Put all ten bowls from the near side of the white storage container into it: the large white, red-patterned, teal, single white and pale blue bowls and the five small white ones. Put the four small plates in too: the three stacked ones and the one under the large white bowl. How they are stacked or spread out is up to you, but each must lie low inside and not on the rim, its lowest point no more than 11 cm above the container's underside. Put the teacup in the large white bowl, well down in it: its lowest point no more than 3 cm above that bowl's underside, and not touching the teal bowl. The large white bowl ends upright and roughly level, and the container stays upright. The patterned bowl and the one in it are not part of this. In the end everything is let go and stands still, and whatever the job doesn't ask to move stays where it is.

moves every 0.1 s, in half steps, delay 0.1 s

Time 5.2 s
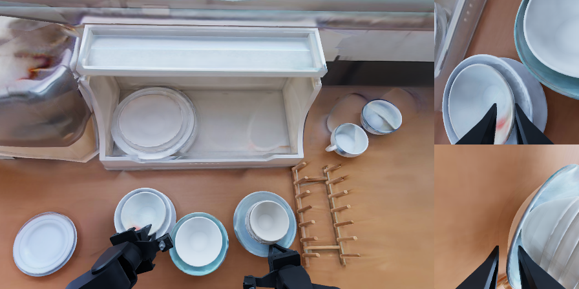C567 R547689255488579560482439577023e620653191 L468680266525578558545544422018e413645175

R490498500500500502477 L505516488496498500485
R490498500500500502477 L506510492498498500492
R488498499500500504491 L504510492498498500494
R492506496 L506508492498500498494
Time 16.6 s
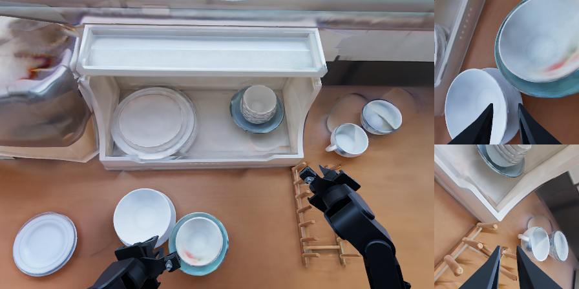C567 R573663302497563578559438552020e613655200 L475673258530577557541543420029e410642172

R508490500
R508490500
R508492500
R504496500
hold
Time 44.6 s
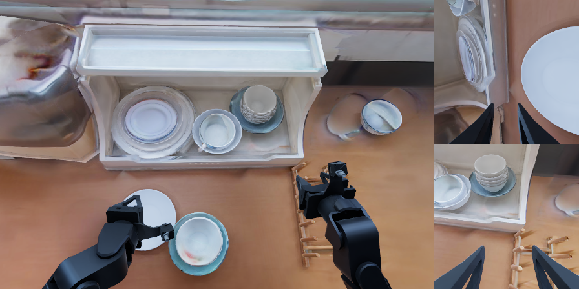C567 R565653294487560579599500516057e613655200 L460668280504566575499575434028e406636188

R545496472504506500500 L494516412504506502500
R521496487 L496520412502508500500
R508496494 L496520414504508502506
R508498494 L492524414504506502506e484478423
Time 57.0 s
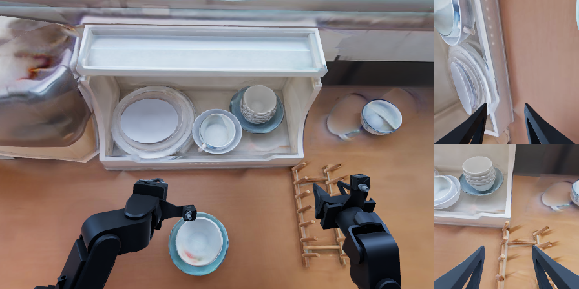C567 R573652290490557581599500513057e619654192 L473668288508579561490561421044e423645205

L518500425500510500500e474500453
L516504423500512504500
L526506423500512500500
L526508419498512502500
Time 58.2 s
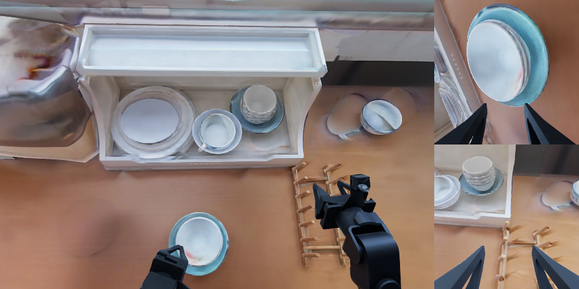C567 R573652290490557581599500513057e619654192 L487671251519581555474559423044e418648183

L512504455498506500500
L508502460
L501500474
L503502478500504500500
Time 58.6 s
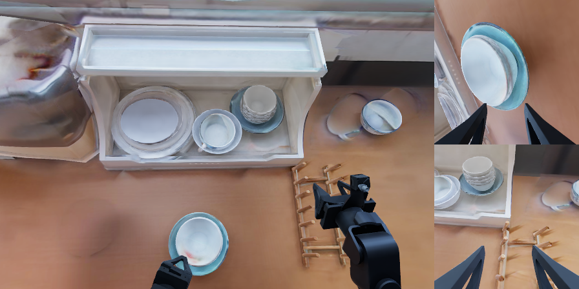C567 R573652290490557581599500513057e619654192 L489672245520582554472558423044e419649181

L503506480
L503508478500504502500
L501510476
L503508478500504502500
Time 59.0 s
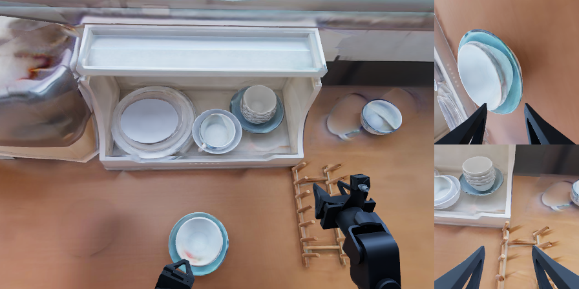C567 R573652290490557581599500513057e619654192 L490674243521582554471558424044e419649180

L501508478500506500500
L499504484
L493500486
L497498488
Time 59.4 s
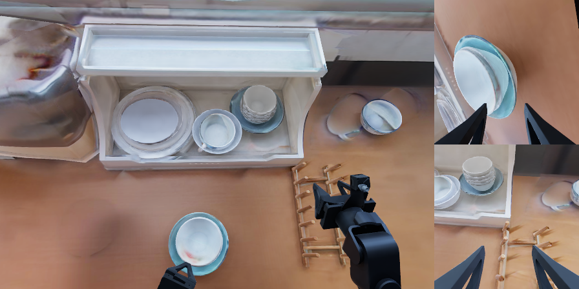C567 R573652290490557581599500513057e619654192 L491675242522582553469558425044e418649179

L499498488
L497498488
L497498488
L496498492
hold
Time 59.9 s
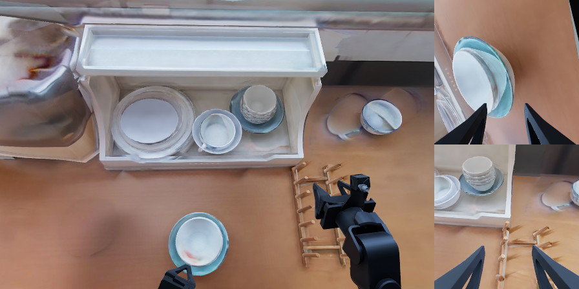C567 R573652290490557581599500513057e619654192 L491675241523582553469558425044e417648178

hold
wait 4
L501514512
L503526522
L505536524
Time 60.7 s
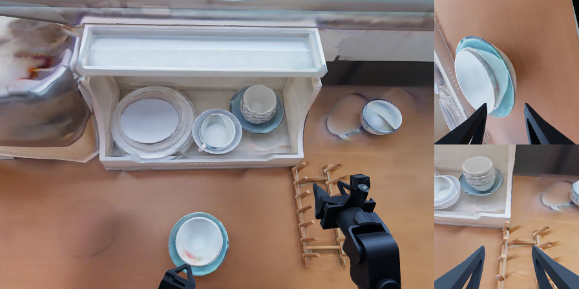C567 R573652290490557581599500513057e619654192 L491676241523581554469559426044e417648178

L503540528
L505532530
L505532528
L507532526
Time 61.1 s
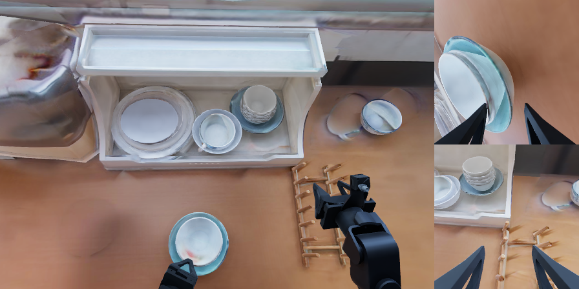C567 R573652290490557581599500513057e619654192 L492681244523581554468558425044e418648180

L509534524
L507524518
L503514512
L504506510498498502460
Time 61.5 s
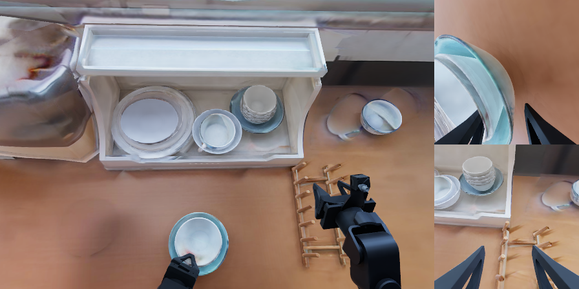C567 R573652290490557581599500513057e619654192 L492685247523581554469558425045e418649182

L505506510498498500460
L507504510498500498470
L504504510498498500486
L502504510498498500486
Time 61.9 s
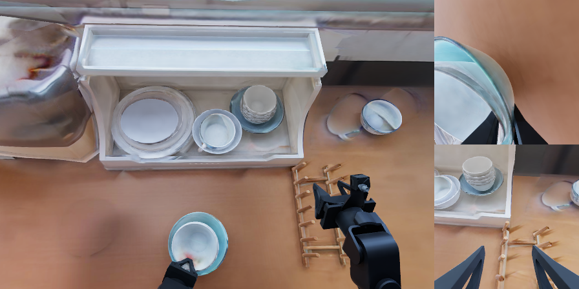C567 R573652290490557581599500513057e619654192 L492686247522582553468558425014e419649182

L504504506500500498486
L500484504500498500490
L496462500
L500428502502496500490
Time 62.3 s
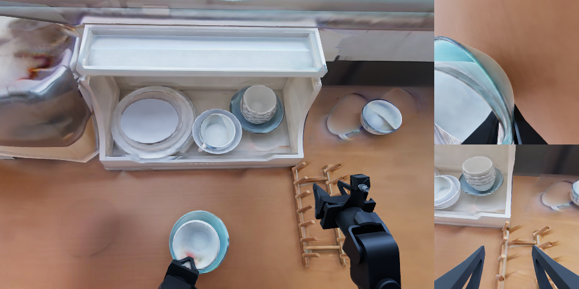C567 R573652290490557581599500513057e619654192 L493686247521583551468555423014e421650183

L504398508506494496490
L515408521515496489490
L515438525518498491490e503500514
L501466514512498499490
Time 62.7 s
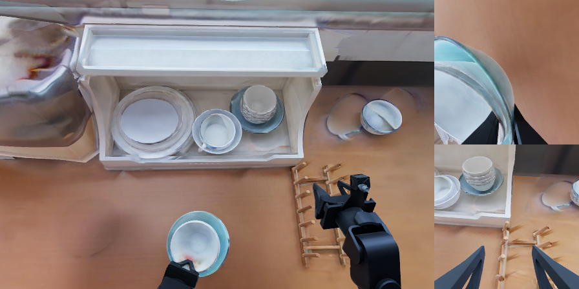C567 R573652290490557581599500513057e619654192 L493677247519585549471553420014e425653183

L504470506510502498490
L504472504510502496490
L504472506510502496490
L502478506508502500490
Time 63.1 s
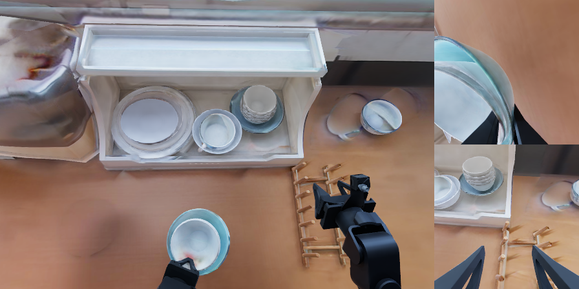C567 R573652290490557581599500513057e619654192 L493675247520584551471555421014e424653184

L502486504
L502492502
L502496498
hold
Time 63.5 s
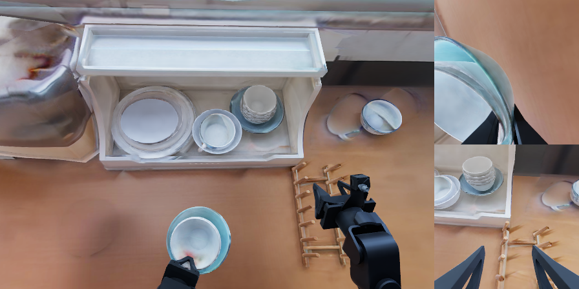C567 R573652290490557581599500513057e619654192 L493673248520582553471557423014e424652185

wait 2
L487494525
L475490551
L460486576498496502490
L450490582498494504490e467460560
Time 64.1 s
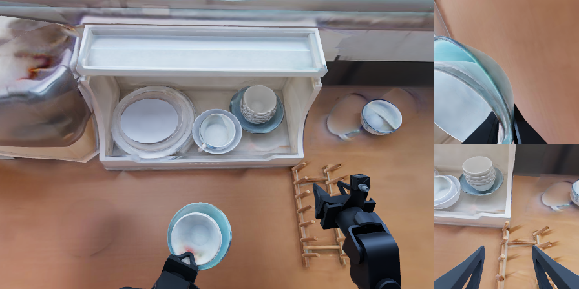C567 R573652290490557581599500513057e619654192 L492671252523582553469557424014e422650189

L454496578498494504490e463454558
L452498572496498506490
L460500570494498502490
L460496570496496502490
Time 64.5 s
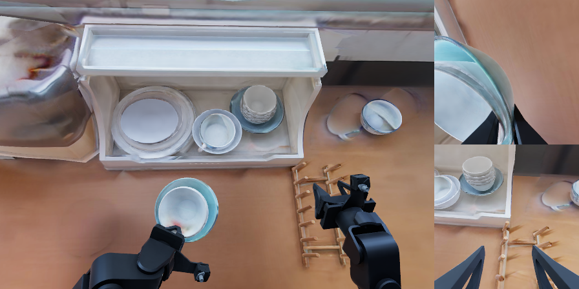C567 R573652290490557581599500513057e619654192 L485668266522583552468556424014e416642200

L458494574498494502490
L452494578498494504490e476448549
L450494576496494504490e473442553
L448492576496496506490
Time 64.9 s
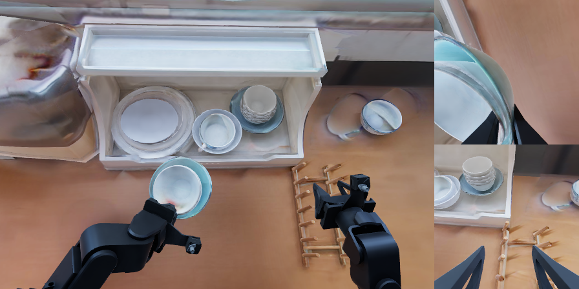C567 R573652290490557581599500513057e619654192 L480665279523583551468556423014e414636208

L452494574496494504490
L454494574496494504490
L454494576498494502490
L452494578498494502490e490444544
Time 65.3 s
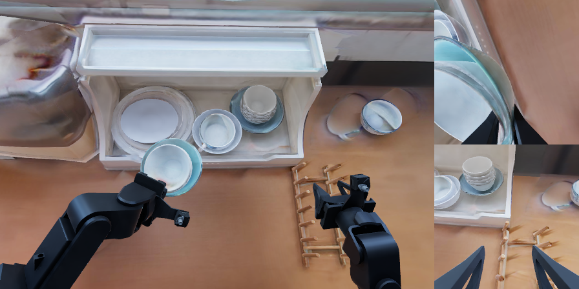C567 R573652290490557581599500513057e619654192 L474664291522584549467554423014e412627217

L448496576498494502490e490440544
L442498577498494506490
L442498577498492504490
L448500578498492502490
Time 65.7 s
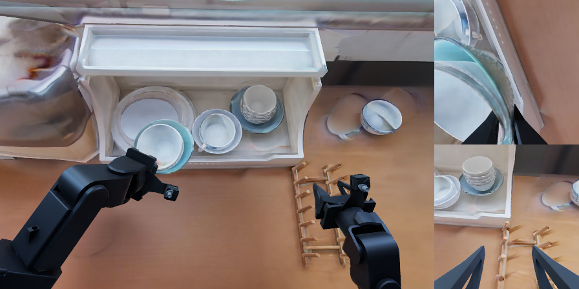C567 R573652290490557581599500513057e619654192 L468663304522585548465553423014e411617225

L452498578498492502490
L452498578498492502490
L473498553498494500490
L480508543498494502490
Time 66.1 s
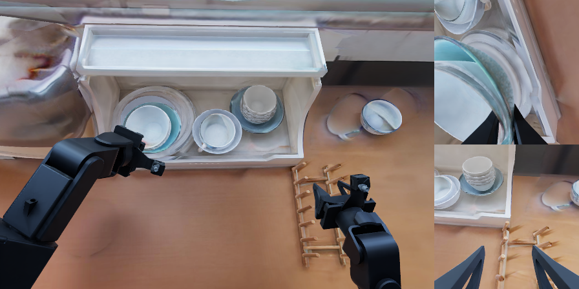C567 R573652290490557581599500513057e619654192 L460663316520586547466551421014e413609232

L480516543
L478514547496494502490
L476516537496494502490
L478516531498494502490
